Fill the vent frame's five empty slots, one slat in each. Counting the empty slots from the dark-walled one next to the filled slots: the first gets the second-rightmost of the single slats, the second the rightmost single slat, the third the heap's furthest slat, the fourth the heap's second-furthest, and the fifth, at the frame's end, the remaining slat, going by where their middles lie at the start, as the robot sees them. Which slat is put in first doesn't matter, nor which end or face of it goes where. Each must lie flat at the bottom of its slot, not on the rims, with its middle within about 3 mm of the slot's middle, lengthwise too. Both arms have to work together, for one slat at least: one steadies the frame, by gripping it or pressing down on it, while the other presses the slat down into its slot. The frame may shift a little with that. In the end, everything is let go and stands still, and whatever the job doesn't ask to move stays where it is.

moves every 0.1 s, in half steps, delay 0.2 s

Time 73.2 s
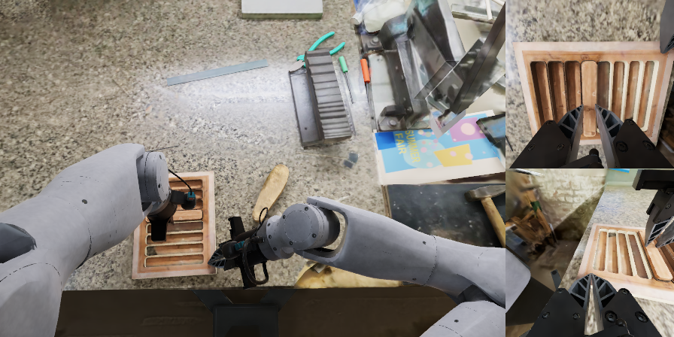C571 R480691266423561481476500597000e602643253 L457692292500600500506500400017e451566244

hold
R500502500 L500500500500498500514
R500504500 L500500500500498500507
R500504500 L500496500
L498490500
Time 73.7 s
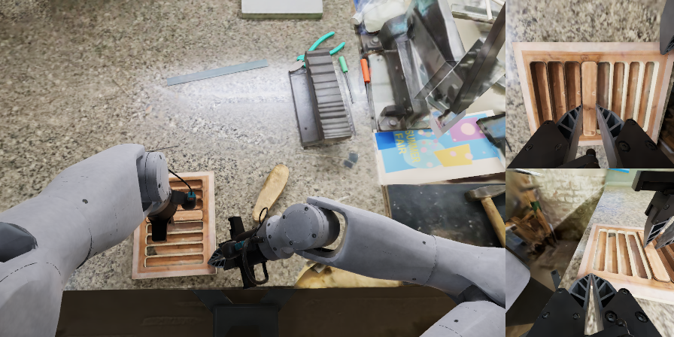C571 R480691266423561482476500597000e602643253 L457692291500600500507500400025e451566244

R502504500 L500490500
R502504500 L500494502500500500477
R502504500 L500498500500500500477
R502504500 L500498500500500500490
